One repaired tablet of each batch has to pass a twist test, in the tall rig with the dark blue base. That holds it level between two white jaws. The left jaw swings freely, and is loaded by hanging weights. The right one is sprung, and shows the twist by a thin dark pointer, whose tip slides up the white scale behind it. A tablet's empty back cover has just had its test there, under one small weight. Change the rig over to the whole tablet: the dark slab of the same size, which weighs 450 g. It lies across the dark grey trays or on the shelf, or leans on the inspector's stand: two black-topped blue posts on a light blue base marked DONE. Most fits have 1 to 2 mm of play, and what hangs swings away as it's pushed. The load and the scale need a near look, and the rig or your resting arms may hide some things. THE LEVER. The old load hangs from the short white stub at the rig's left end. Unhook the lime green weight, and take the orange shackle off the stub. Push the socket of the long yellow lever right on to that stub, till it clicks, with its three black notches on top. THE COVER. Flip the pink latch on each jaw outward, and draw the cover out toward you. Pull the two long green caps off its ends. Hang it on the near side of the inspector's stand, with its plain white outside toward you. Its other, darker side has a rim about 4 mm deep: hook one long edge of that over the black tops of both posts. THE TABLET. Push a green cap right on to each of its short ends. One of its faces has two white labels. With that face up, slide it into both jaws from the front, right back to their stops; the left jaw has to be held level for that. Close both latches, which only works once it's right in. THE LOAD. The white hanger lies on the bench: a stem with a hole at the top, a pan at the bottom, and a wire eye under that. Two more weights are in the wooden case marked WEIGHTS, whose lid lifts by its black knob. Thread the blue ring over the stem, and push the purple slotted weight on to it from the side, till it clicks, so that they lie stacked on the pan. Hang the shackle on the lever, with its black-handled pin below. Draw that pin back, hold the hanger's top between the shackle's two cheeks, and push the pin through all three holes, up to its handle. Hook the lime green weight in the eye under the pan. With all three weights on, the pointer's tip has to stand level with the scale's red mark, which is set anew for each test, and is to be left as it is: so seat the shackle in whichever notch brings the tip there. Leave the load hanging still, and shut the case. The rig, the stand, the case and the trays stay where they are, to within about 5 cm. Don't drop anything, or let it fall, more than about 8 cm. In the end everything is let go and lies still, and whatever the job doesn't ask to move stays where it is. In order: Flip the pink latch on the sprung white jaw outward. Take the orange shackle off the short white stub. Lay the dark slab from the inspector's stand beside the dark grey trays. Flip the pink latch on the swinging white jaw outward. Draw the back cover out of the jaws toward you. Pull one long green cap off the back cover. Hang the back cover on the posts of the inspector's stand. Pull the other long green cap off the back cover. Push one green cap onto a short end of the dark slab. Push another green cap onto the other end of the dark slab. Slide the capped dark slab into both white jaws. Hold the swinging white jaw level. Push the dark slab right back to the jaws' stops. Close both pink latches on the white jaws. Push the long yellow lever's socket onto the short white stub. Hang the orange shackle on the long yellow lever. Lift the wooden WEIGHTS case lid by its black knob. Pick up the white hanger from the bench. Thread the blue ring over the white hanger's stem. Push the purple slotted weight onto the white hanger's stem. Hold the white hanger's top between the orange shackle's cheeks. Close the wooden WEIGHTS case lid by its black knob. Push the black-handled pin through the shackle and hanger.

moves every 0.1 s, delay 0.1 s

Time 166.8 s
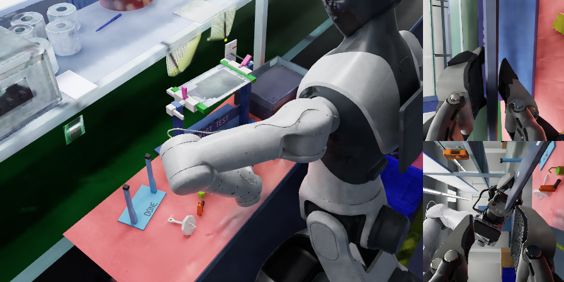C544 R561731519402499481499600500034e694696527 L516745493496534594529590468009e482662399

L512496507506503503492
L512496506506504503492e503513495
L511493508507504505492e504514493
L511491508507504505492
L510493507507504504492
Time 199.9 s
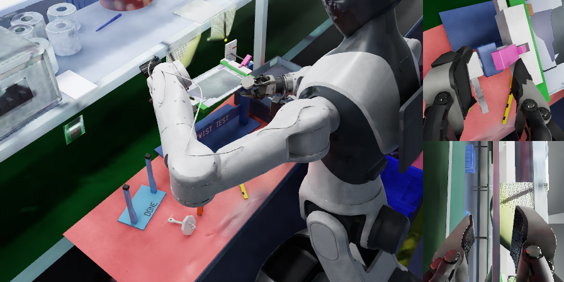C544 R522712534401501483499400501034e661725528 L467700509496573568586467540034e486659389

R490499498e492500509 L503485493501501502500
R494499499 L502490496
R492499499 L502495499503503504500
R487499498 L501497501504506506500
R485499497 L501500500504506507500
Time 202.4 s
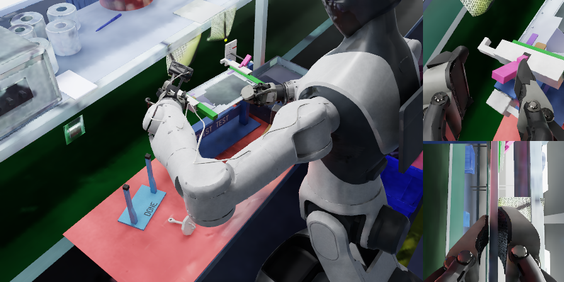C544 R521712523401500484500400500007e663723533 L469693510506527596590539483040e493658377

R508500491 L504503498503504505500
R509499490 L505502496505506507500
R511499488e510492505 L504504495505506508500
R508499492e507493508 L502504496503504505500
R508500492 L504504495504504505500
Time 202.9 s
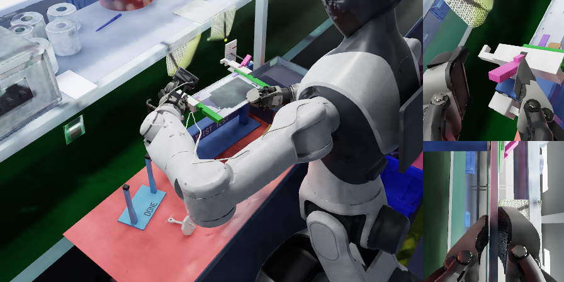C544 R526712518401500484500400500007e667721532 L471694508513520597582553478040e493659377

R509499490 L506503494505505507500
R511499488 L507506492505506508500
R508499491 L503504494504504505500
R508499492e506493507 L503505494503504505500
R509499490e507492508 L506503493505505507500
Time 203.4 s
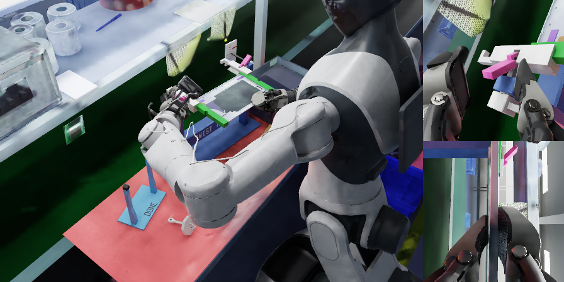C544 R530712514401500484500400500007e671719532 L473695506519513597574563477040e494659377

R511499488 L507504493505506508500
R508499492 L505505495503504505500
R508499492 L505504495504504505500
R509499490 L507504494505506507500
R511499488e507491507 L507505493505506507500
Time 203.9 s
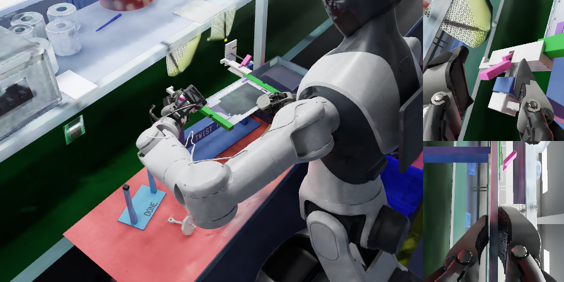C544 R534712509401501484499400500007e674715534 L476696502527507596562576477040e493660377

R508498492e504492510 L505504495504504505500
R503498496 L506505493505505507500
R500497499 L509505491507507510500
R500497500 L507505493505506507500e500508500
R500497500e498497508 L508505493504505506500e501508500
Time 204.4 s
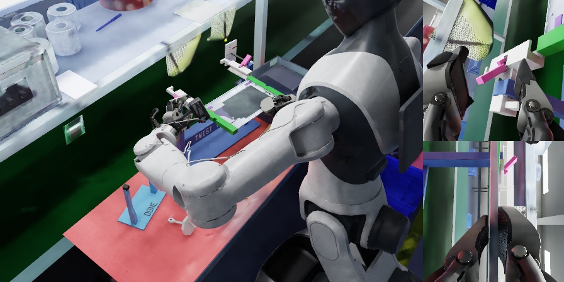C544 R537713507401501484499400500007e676713536 L479697499536501593547586481040e493661378

R500497500e497496510 L510505492505505508500
R500498499 L511507491505506509500
L511505492505505508500
L511506492504504507500
L513507491504505507500
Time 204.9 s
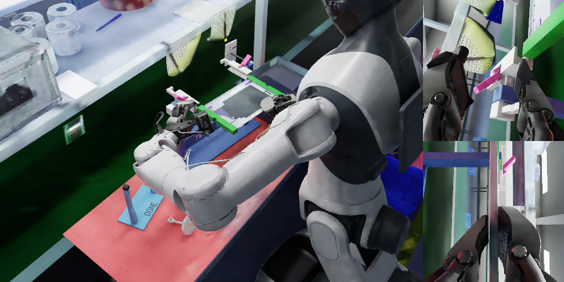C544 R537712507401500484500400500007e675712538 L483699495544498590532594486040e493663378

L513506491504505507500
Re497496509 L512506492503504507500
Re497496510 L511506492502503506500
L511505493502503505500
L511505493502503504500
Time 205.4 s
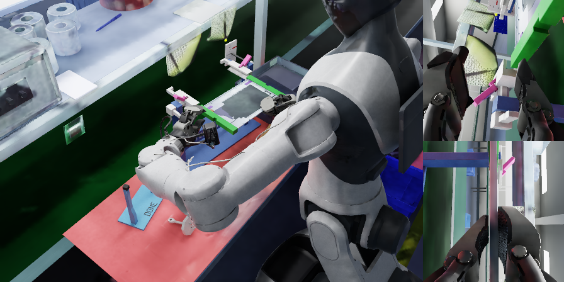C544 R537712506401500484500400500007e675712541 L489702491550498587519598491040e493663377

L510505494502502504500
L509505495502502504500
L506503496
Re498497508 L506503496500501502500
Re498496508 L507503496501502503500
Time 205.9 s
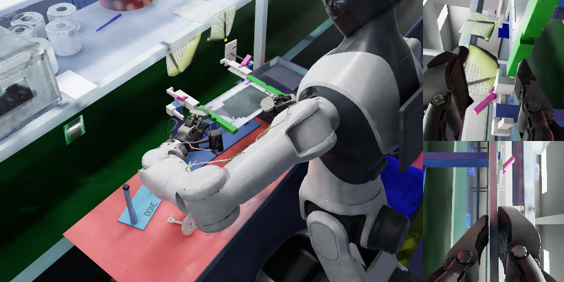C544 R537712507401500484500400500007e675711541 L493704488553499585511599494040e494663377

L506503496501502502500
L505503496501501502500
L505503497501501502500
L505502497
L505502497500501501500
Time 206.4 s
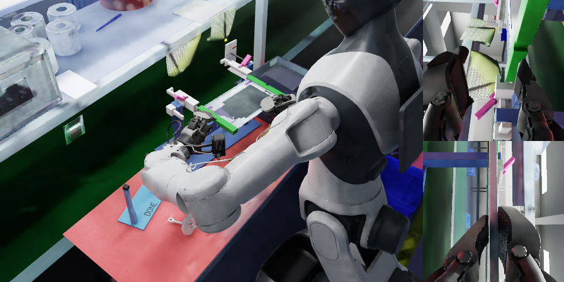C544 R537712507401500484500400500007e674711543 L495705487555499584507600496040e494662376

L504502497500501502500
L504502498501501502500
Re498497507 L504502498
Re498496507 L504503498500501501500
L504502498500501502500
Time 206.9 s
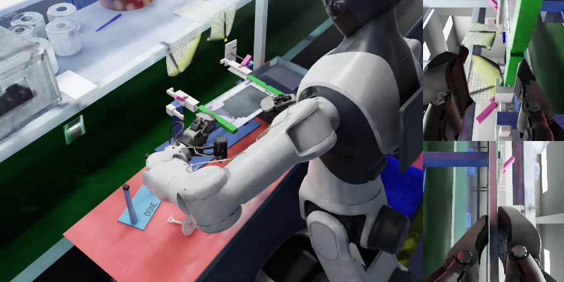C544 R537712507401500484500400500007e674710544 L497706486556500583504600498040e495662376

L504502498
L504502497501501501500
L504502497501501501500
L504502497500501502500
L503502498
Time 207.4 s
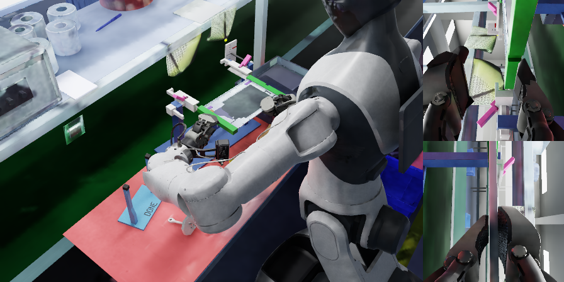C544 R537712507401500484500400500007e673710544 L499706485558500582500600499040e495662375

hold
hold
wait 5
R500500500500500500490 L502504504
L504508508501500499500
L506509510
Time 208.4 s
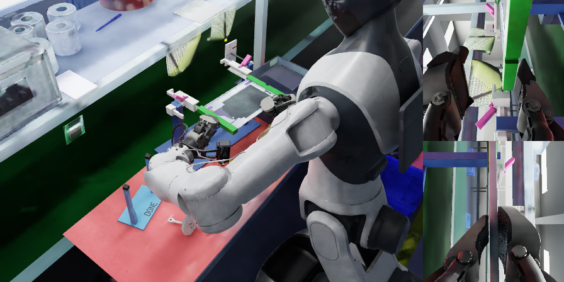C544 R537712507401500484500400500007e673710545 L499707485558501582499600499040e495661375

L505510510501500498500
L505510511
L506510511
L504506507
Re498497506 L505503508
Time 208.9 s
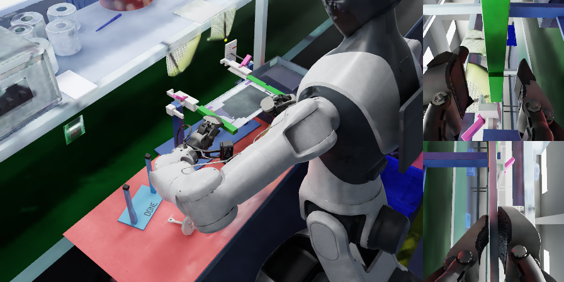C544 R537712507401500484500400500007e673710545 L502712490558499582501600500040e493667379

Re498497506 L506501511
L509500513
L509499513
L506498509
L506498509
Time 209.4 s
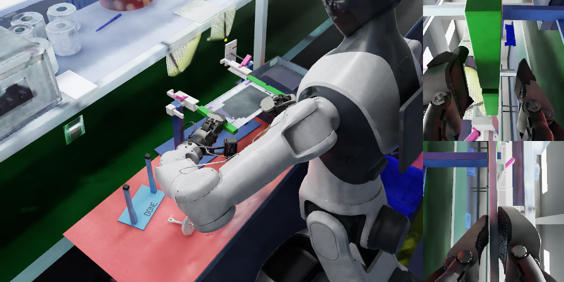C544 R537712507401500484500400500007e673709546 L505713495557499582502600500040e492669381

L507498511
L510497513
L509497512
L506498508
L502498504501501499460
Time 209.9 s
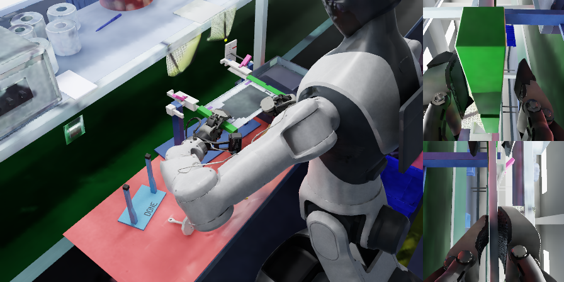C544 R537712507401500484500400500007e673709546 L509713499557499582502600500040e491671383

L500498502501501499460
L499499502500500500474
L499499501500500500487
L499499501500500500487
L499499501500500500487
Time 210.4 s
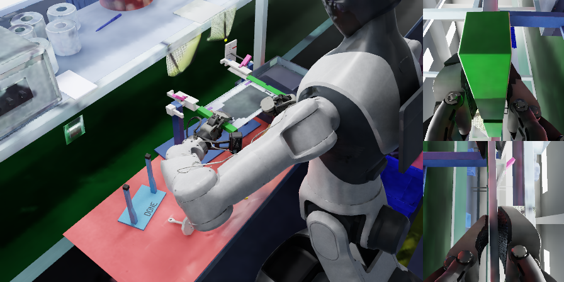C544 R537712507401500484500400500007e673709546 L509713500558498581502600500014e491672383

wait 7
R502500502 L497500497
R503500503 L494500494
R503500504 L492501493
R503501505 L488503493
R502501505e501493507 L488503493
R502501504e501493507 L493501493
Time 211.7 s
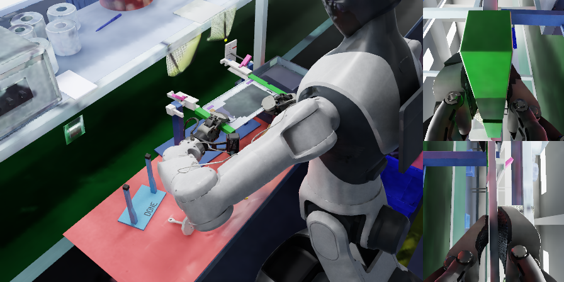C544 R538711507401500484500400500007e674707547 L507713498559498581503600500014e491671383

R502501503 L494501494
R502502503 L495501495
R502501503 L495501495
R502502504 L495501495
R502501504 L496501496
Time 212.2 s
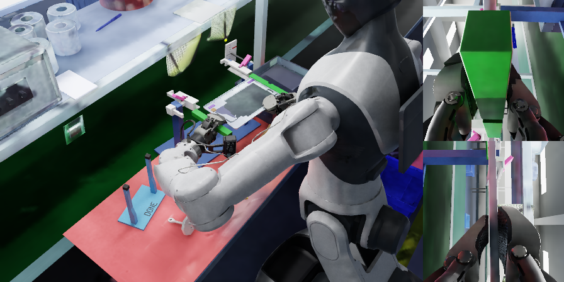C544 R539711508401500483500400500007e674705549 L505713496558498581503600500014e491670382

R501502503 L496501496
R501501503 L496500496
R501501503 L497500497
R501501503 L497501497
R501501503 L497501496
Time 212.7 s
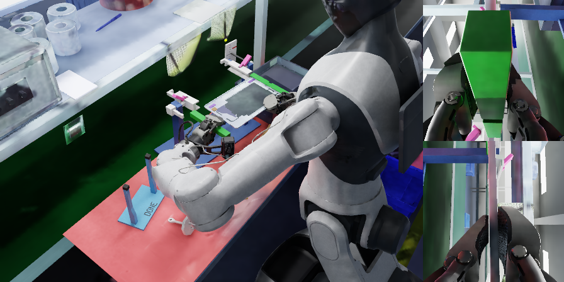C544 R539711509401500483500400500007e675704550 L503713495558498581503600500014e491670382

R501501503 L496501496
R501501503 L497501495
R501501503 L499501495
R502502503 L499501495
R502502503 L499501495
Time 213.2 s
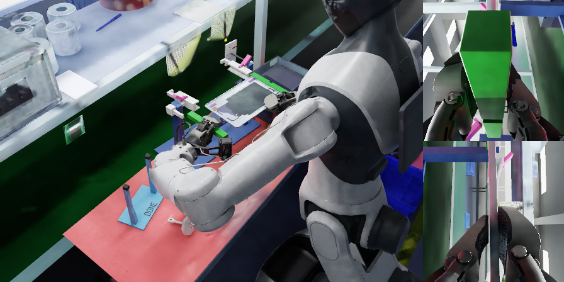C544 R540711510401500484500400500007e675703550 L501713494558498582503600500014e491669381

R501502502 L500501496
L501501498
L502501498
L502501498
L502501498
L502501498
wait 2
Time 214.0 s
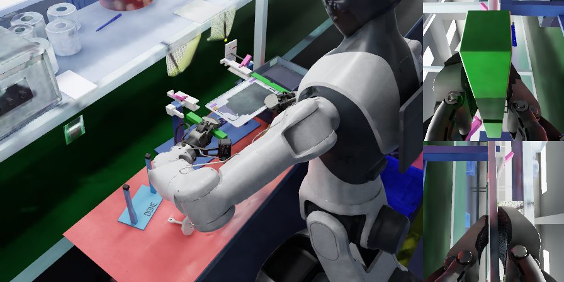C544 R540712510401500484500400500007e676703550 L501713493558498582502600500014e492669381

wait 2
L500506502498498496490
L499512503496496492490
L500515504495495490490
L500511503497496493490
L500511503497496493490
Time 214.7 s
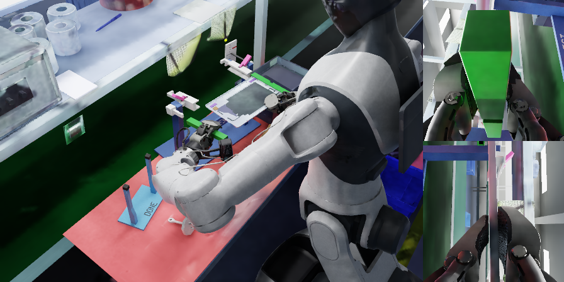C544 R540712510401500484500400500007e676703550 L501717493554497584512599496014e492671382

L499513504496495491490
L500515504495495490490
L500511502496497494490
L500511502497497494490
L498513504496495491490
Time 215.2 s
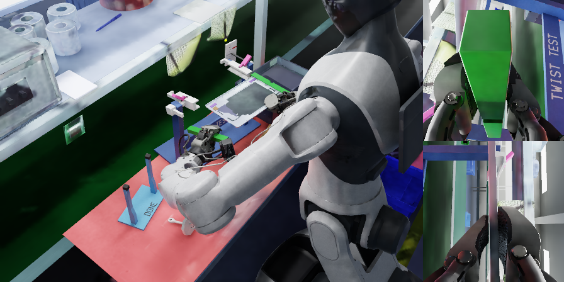C544 R540712510401500484500400500007e676703550 L501722495548497588524597491014e492672382

L500516504495495490490
L500510503496497494490
L500510504496497493490
L499512505496495490490
L501515505495495489490
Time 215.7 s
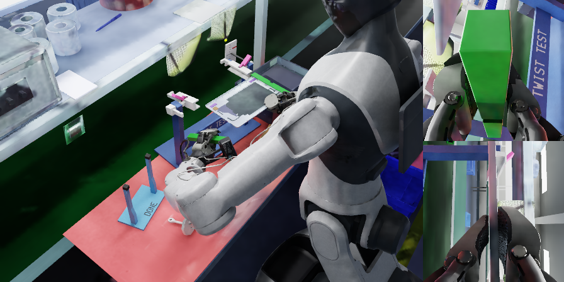C544 R540712510401500484500400500007e676703550 L500728497540497592539591486014e492675383

L501515506495496489490
L500513508495496488490
L500513508495496489490
L501512508496496489490
L501512510496496488490
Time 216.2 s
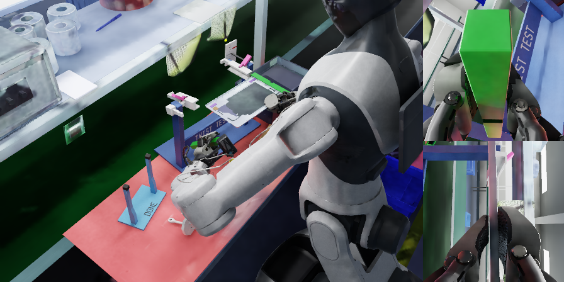C544 R540712510401500484500400500007e676703550 L500734500532498595558580482014e492679385

L501511509496496489490
L500510509496496489490e504511502
L501511510495496488490e504512502
L500508510496496489490
L501508510497497489490
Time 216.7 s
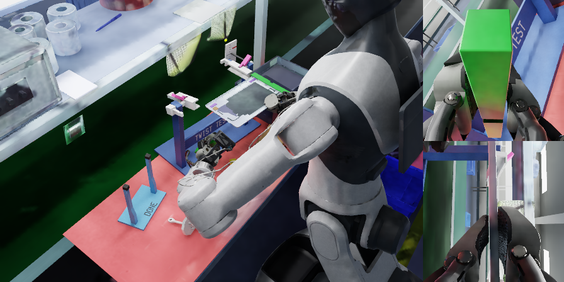C544 R540712510401500484500400500007e676703550 L500740504525500597574564481014e493684387

L501509511496496488490
L501509509496496489490
L502509508496496489490
L502511510496496488490
L502509509496496490490
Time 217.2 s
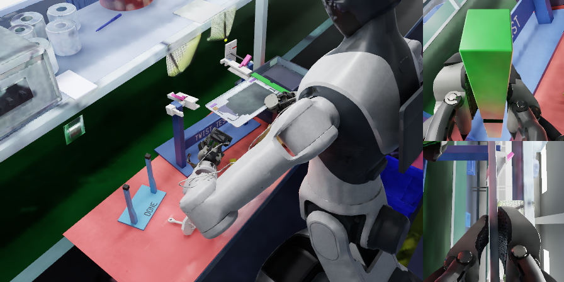C544 R540712510401500484500400500007e676703550 L500744508519503598586548482014e493687388

L502510508496496489490
L503510508495495487490
L503509507496496490490
L503508507497496491490
L502510507496496490490
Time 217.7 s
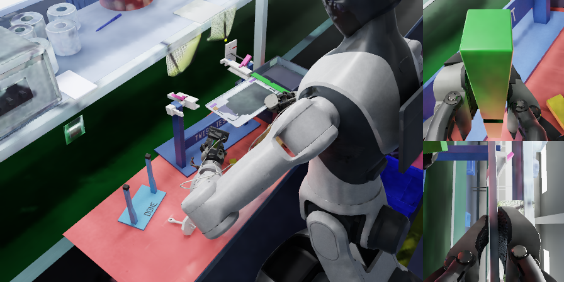C544 R540712510401500484500400500007e676703550 L501749512512508599595527486014e494691390

L503509506496496490490
L502505505498497494490e505507499
L503505505498498494490e505507500
L502506505497497493490
L502506505497497493490
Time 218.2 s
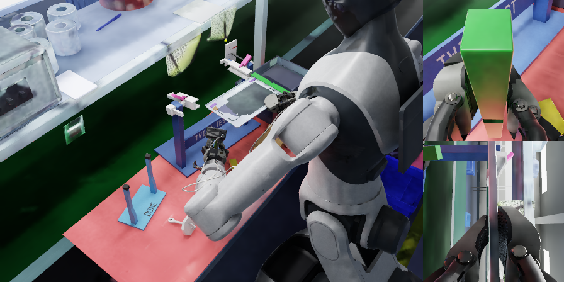C544 R540712510401500484500400500007e676703550 L502753514508512599598515491014e496693391

L503505505498498493490
L502505504498498494490
L501505503499498497490
L501505502
L501505502499500499490
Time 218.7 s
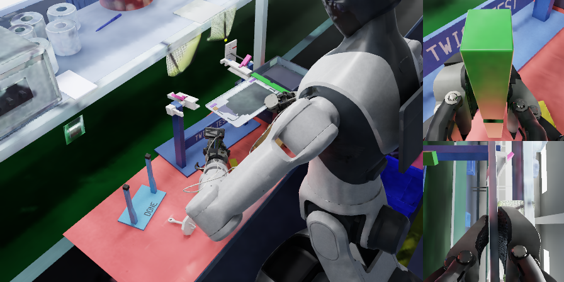C544 R540712510401500484500400500007e676703550 L503756516505516599600504495014e497695392

L500505501
L500504501500500499490
L500504502
L501504502500499498490
L502505501
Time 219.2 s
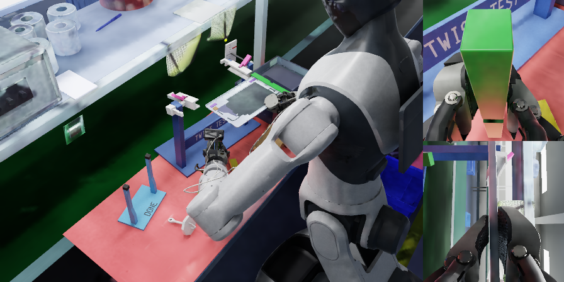C544 R540712510401500484500400500007e676703550 L503758516504517599600503495014e497697393

L502505501
L501505501
L501505501499500499490
L501505500
L501505501
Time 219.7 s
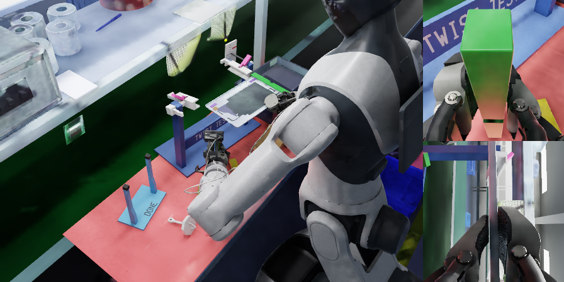C544 R540712510401500484500400500007e676703550 L503760516504517598600502496014e498698393

L501504501
L502501501
hold
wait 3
L501502500
L501504500
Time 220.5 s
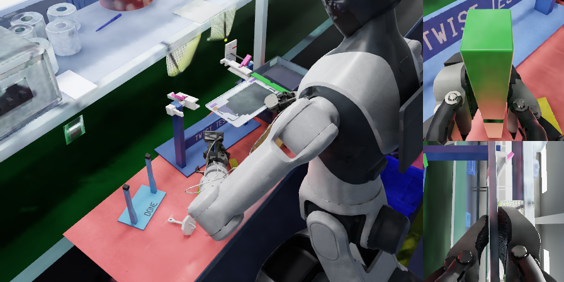C544 R540712510401500484500400500007e676703550 L503761516504517598600502496014e498698394

L500505500
L500503500
L500503500
L500504500
L500505500
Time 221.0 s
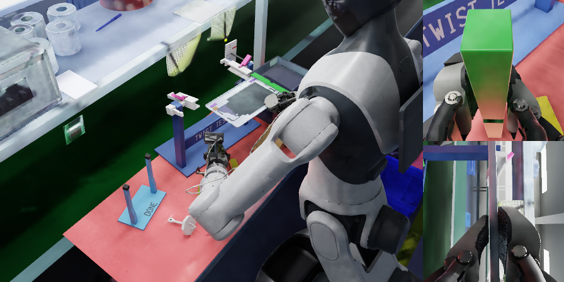C544 R540712510401500484500400500007e676703550 L503763517504517598600501496014e498699394

L500500500
L500500500500500500490
hold
hold
hold
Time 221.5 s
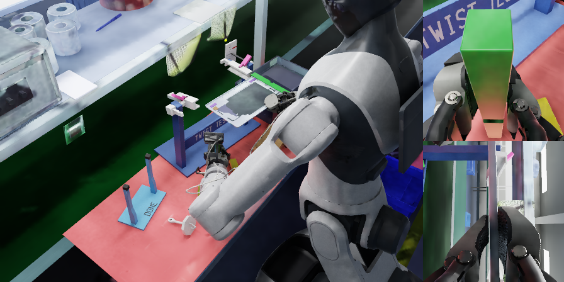C544 R540712510401500484500400500007e676703550 L503763517504516599600501496014e498699395

hold
L500500500500500500532
L500500500500500500532
L500500500500500500525
L500500500500500500507
hold
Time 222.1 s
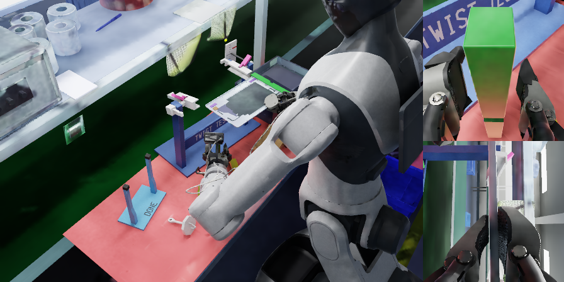C544 R540712510401500484500400500007e676703550 L503763517504516599600501496044e498699395

hold
hold
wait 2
L500499494
L499498488
L499498484
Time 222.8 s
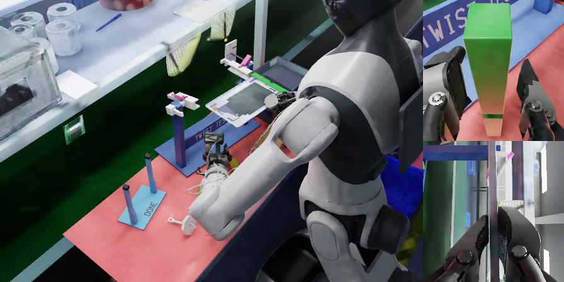C544 R540712510401500484500400500007e676703550 L503762516504516599600501496045e498699394

L499498484
L500498485
L499498485
L500498488
L500498488500500502500
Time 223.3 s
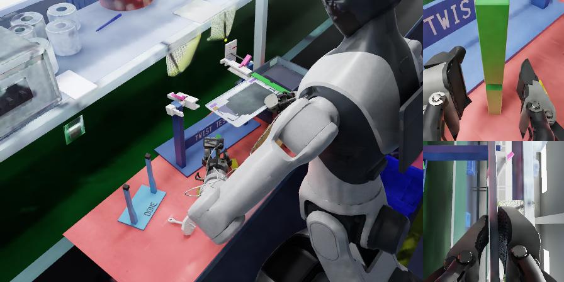C544 R540712510401500484500400500007e676703550 L503761509504516599600501496045e498695389

L500497486500500503500
L500498484500500503500
L500497484501500504500
L500497485500500504500
L500499490
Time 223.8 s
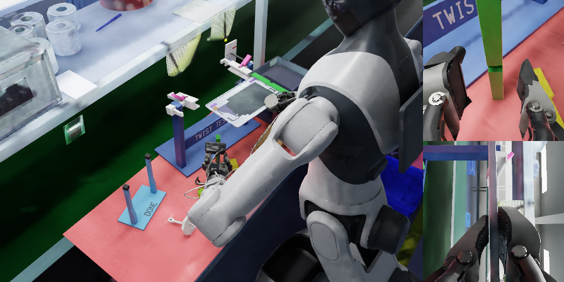C544 R540712510401500484500400500007e676703550 L503760503503515599600506496045e498692386

L501497491501500507494
L501495488503500514494
L502497489502501511500
L502497489501501511500
L501495487502500514500
